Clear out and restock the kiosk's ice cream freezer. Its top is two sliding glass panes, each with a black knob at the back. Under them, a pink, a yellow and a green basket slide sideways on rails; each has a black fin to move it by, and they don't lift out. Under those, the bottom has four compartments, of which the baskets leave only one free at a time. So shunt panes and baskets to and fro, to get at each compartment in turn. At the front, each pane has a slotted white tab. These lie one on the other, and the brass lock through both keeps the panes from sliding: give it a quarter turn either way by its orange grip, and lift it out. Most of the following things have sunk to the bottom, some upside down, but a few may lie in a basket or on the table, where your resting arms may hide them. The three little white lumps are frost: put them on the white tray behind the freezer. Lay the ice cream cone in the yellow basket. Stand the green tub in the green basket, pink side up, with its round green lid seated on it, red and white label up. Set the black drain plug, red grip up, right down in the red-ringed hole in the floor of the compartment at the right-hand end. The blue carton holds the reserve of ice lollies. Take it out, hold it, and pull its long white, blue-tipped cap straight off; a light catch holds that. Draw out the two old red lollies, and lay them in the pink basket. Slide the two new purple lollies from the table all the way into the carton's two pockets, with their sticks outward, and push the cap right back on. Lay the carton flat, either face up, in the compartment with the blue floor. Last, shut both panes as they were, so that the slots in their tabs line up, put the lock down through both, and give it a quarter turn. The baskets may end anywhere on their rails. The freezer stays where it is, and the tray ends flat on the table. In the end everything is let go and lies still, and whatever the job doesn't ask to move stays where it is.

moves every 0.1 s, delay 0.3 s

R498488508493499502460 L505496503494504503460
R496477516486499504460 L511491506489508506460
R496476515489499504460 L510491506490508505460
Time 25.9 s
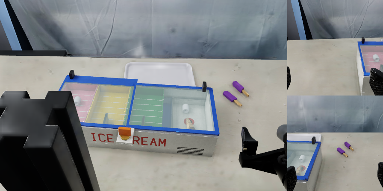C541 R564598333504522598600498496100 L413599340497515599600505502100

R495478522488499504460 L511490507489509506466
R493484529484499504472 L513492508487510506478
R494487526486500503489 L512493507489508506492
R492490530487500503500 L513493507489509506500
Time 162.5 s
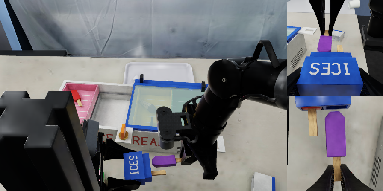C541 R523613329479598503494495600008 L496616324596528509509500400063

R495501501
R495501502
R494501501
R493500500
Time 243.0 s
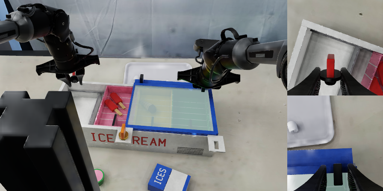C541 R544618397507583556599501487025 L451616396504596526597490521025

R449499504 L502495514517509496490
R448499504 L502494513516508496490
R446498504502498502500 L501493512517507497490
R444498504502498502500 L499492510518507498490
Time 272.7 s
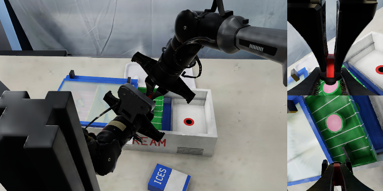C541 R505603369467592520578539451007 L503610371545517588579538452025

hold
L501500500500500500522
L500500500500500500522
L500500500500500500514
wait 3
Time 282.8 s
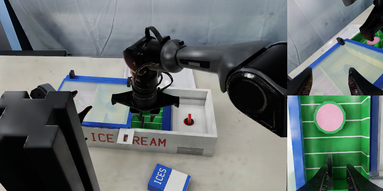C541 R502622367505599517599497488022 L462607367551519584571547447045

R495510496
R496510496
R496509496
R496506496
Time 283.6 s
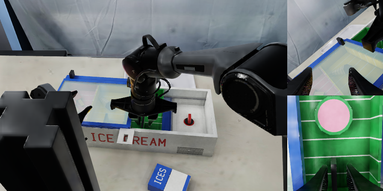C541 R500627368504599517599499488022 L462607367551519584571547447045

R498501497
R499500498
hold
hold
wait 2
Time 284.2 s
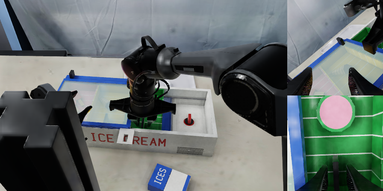C541 R500627367503599516599499488022 L462607367551519584571547447045

R515500499
R530501498
R532500499
R537497501
R542497501
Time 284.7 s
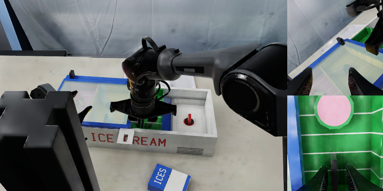C541 R501628366503599516599498488022 L462607367551519584571547447045

R537497501
R538497501
R536497501
R536497501
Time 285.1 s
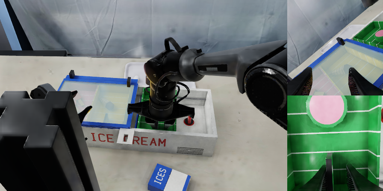C541 R512628365503599515599499487023 L462607367551519584571547447045

R525497502
R521497503
R520496503
R520497502501500499500
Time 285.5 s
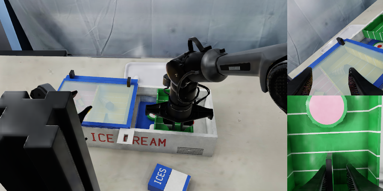C541 R523628364503599515599499487023 L462607367551519584571547447045

R518497503
R516496503
R515496503
R514496503
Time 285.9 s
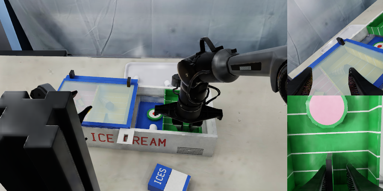C541 R528628363503599515599499487023 L462607367551519584571547447045

R513497503
R513497503
R510496503
R507496503
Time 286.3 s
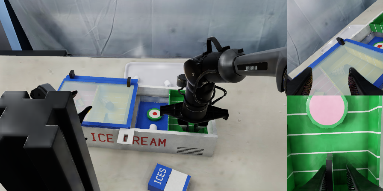C541 R531628363503599514599499487023 L462607367551519584571547447045

R505496503
R505496503
R505496503
R504497503
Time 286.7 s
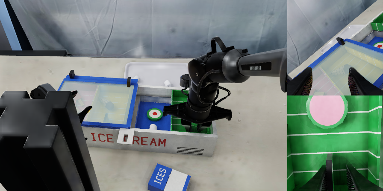C541 R533628363503599514599499487023 L462607367551519584571547447045

R502498502
hold
hold
hold
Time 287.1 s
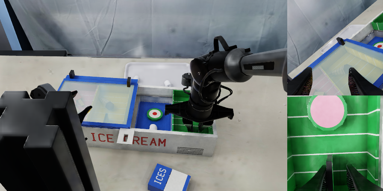C541 R534627363503599515599499487023 L462607367551519584571547447045

hold
R496483501
R491466501
R478466505500500500519
R466477506499500499519
R467489504499501499509
R465499503
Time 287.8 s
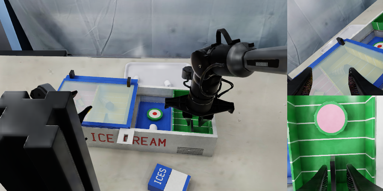C541 R533621365503598517599500487027 L462607367551519584571547447045

R466503501
R467504502
R477503500
R480503499498501500500
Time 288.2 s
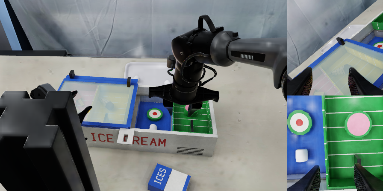C541 R523616368503598518599500487041 L462607367551519584571547447045

R482503498
R482504497
R483504496
R485503497
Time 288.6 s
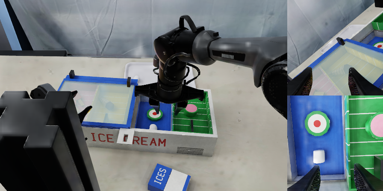C541 R515617369502598518599500487041 L462607367551519584571547447045

R486503497
R487503497
R488504497
R489504497498501499500
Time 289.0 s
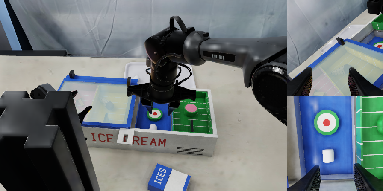C541 R511617369502598518599501487041 L462607367551519584571547447045

R492503497
R494503497
R496503496
R496503496
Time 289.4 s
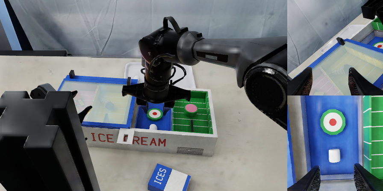C541 R508617370502598518599501486041 L462607367551519584571547447045

R497503496
R497503496
R498502497
R498501498
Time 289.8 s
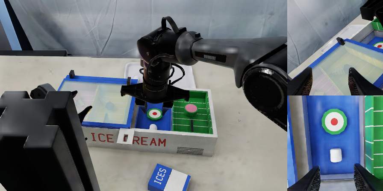C541 R507617370502598518599501486041 L462607367551519584571547447045

hold
hold
hold
hold
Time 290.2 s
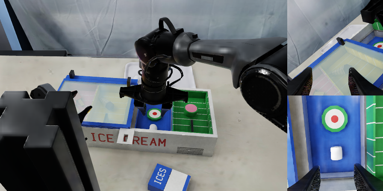C541 R506618369503599516599500486041 L462607367551519584571547447045

R501515502
R501530503500499499500
R502529502
R501532503
R500533504
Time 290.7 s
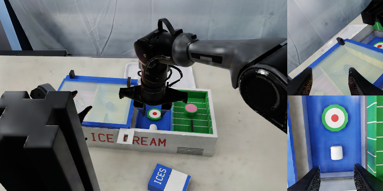C541 R506620369503599516599499486041 L462607367551519584571547447045

R500532504
R500529503
R500520503
R500514502
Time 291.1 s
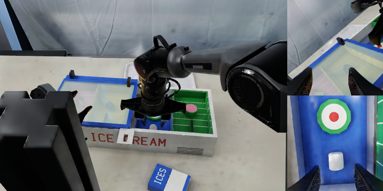C541 R507630369504599515599498486041 L462607367551519584571547447045

R501509501
R501505501
R502503500
R502503500
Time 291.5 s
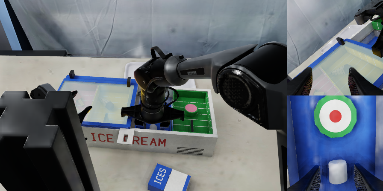C541 R506636370504599515599498486041 L462607367551519584571547447045

R502502500500500501460
R502502500500500501460
R501502500500500500475
R501501500500500500482
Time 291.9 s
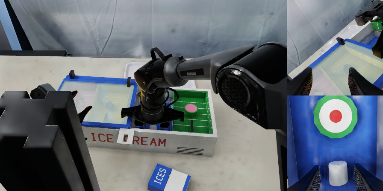C541 R506637370504599516599498487033 L462607367551519584571547447045

R501501500500500500483
R501501500500500500483
R502481498
R502461497
R501444496
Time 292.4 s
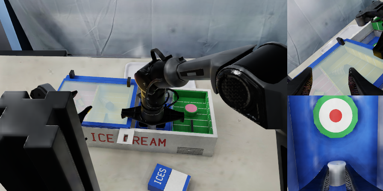C541 R506637370504599516599498487018 L462607367551519584571547447045

R499435497
R493442513504500502490
R488452529508500504490
R487466539510500504490
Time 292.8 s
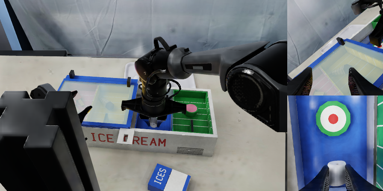C541 R507627370504599517599498487018 L462607367551519584571547447045

R488476543511499503490
R492485538509499501490
R493487539509499501490
R493487542510499501490
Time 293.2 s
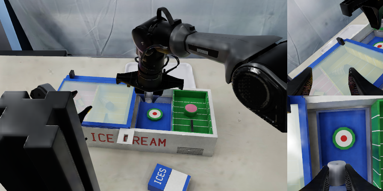C541 R503613379500597525599504486018 L462607367551519584571547447045

R493487541510499501490
R495490543510499501490
R497493545510500500490
R498495542510500500490
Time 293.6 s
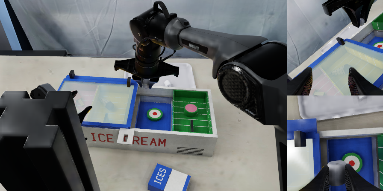C541 R502611390499595532599505486018 L462607367551519584571547447045

R502501541509500498490
R504506541508499497490
R505508538507499497490
R508513535506499496490
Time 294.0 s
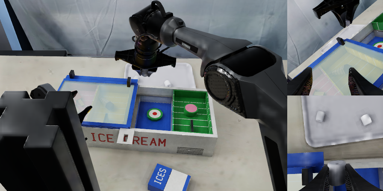C541 R501611404500591542599507486018 L462607367551519584571547447045

R510518533505500496490
R509517530505500496490
R507522526504499497490
R505524522504499497490
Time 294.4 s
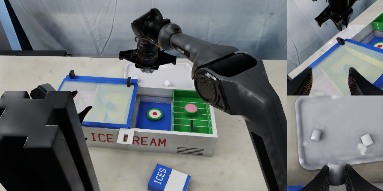C541 R504617416503589546599504486018 L462607367551519584571547447045

R502523519503499498490
R500514514503499499490
R499510511
R498507510503500501490
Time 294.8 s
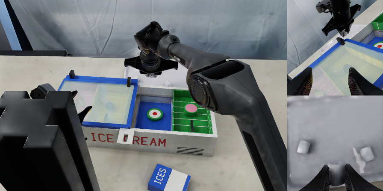C541 R507627422506588548599500486018 L462607367551519584571547447045

R498507509
R499507508
R499505508
R499502508
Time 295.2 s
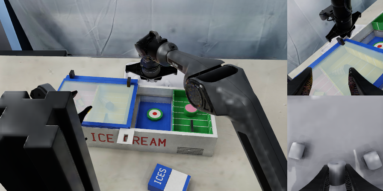C541 R507634425507587548599499487018 L462607367551519584571547447045

R498501507
R498500507
R498500507
R498499507
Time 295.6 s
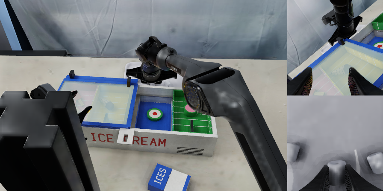C541 R508639426507588548599499487018 L462607367551519584571547447045

R498496506
R498493505
R498493505
R498493504
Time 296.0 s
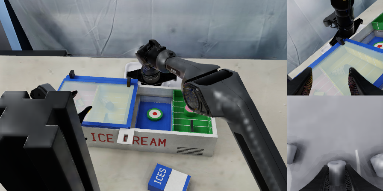C541 R508641426507587548599499487018 L462607367551519584571547447045

R499493504
R499494503
R499495502
R499497502
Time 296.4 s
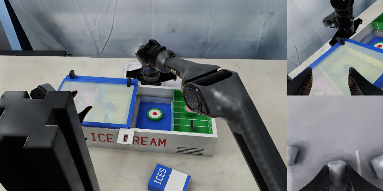C541 R508641427507587549599499487018 L462607367551519584571547447045

hold
hold
hold
hold
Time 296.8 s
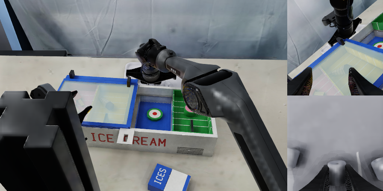C541 R507640428507587550599500487018 L462607367551519584571547447045

hold
R500501499500500500516
R500500499500499500516
R500501499500500500512
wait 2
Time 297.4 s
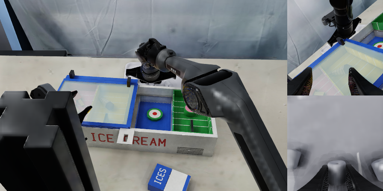C541 R507640428507586550599500487026 L462607367551519584571547447045

hold
R500479493
R499458488
R498446485500495498529
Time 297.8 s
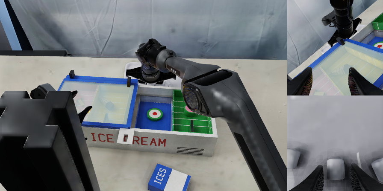C541 R507640428507586550599500487033 L462607367551519584571547447045

R497444484499489497529
R494457484497483494515
R494468485497479493500
R495474487497477493500
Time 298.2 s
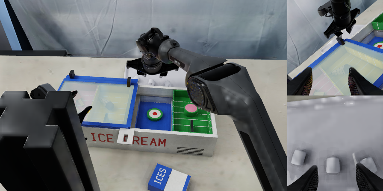C541 R508628426507585552599499488053 L462607367551519584571547447045

R495474489498476493500
R497477488497476493500
R498480487497477492500
R498483485497477492500
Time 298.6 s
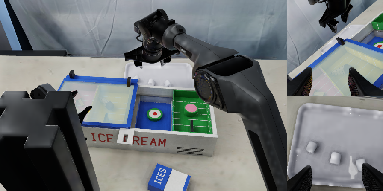C541 R506616423501586551599493511061 L462607367551519584571547447045

R498483485498476493500
R499487483497476493500
R500493480496476493500
R500500477494477493500
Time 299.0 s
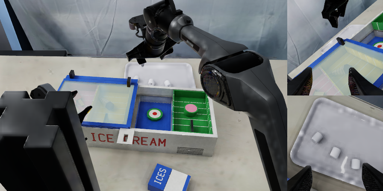C541 R507610419496588548592485536061 L462607367551519584571547447045

R501503475493477493500
R501506474493477493500
R502508472493477493500
R502510471492477494500
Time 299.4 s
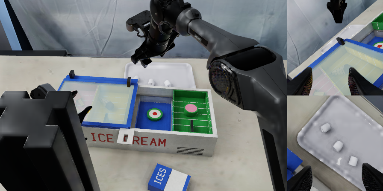C541 R507607414491590543578479559061 L462607367551519584571547447045

R502512469491477495500
R503514468491476496500
R503515466491476496500
R503514467491478497500
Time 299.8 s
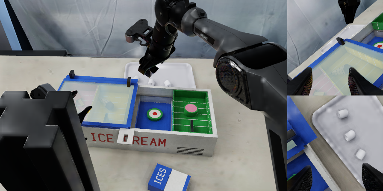C541 R509610406488593534559479578061 L462607367551519584571547447045

R502512471492481498500
R501510475493484499500
R499506483495489500500
R499504485495491501500
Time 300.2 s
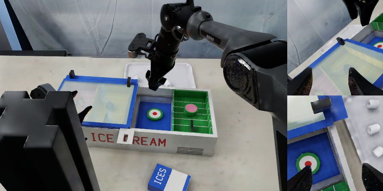C541 R511614397486597522537484592061 L462607367551519584571547447045

R499503485495492501500
R499504485495492501500
R499504486495493501500
R499503486496494501500
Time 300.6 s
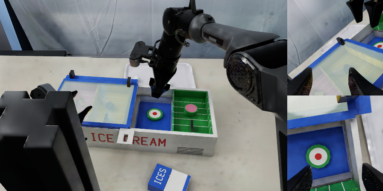C541 R512616393485598516525488596061 L462607367551519584571547447045

R499503486496494501500
R499503487496493501500
R498502489496495501500
R498500492497497501500
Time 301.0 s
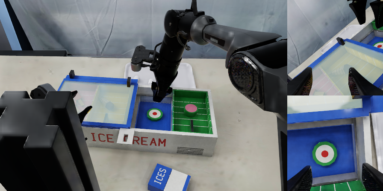C541 R512618390484598512518490598061 L462607367551519584571547447045

R498500494497498501500
R498499494498499502500
R498499495498499502500
R498499495
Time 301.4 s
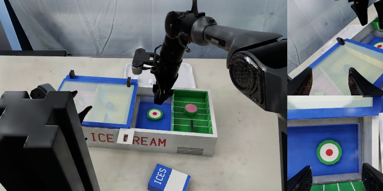C541 R512619388484598511514492599061 L462607367551519584571547447045

R498499496
R499500497
hold
hold
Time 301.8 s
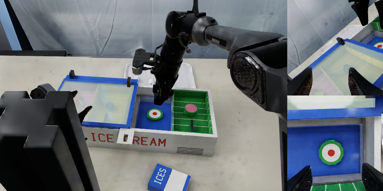C541 R512618388483598509513493599061 L462607367551519584571547447045

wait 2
R498515500497500499500
R497527500496500498500
R496536500495500498500
R496529500496500498500
R494526501
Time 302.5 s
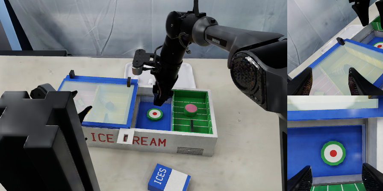C541 R512620387482598508513495599061 L462607367551519584571547447045

R493523501
R493522502
R494521501
R494518501
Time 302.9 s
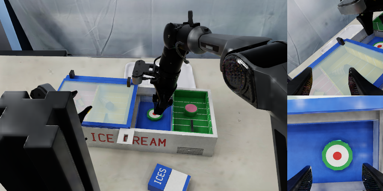C541 R512628386484599503514500599061 L462607367551519584571547447045

R494516501
R494515501
R495515501
R495515500
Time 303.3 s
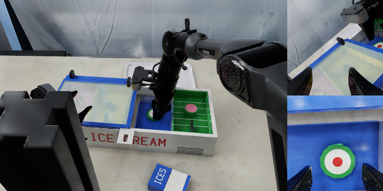C541 R512633387484599503514499599061 L462607367551519584571547447045

R495513500
R495510500
R495508500
R495506500
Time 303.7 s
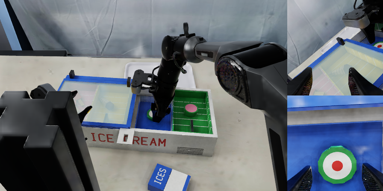C541 R512635387484599503514499599061 L462607367551519584571547447045

R495506500
R496505500
R498503500
hold
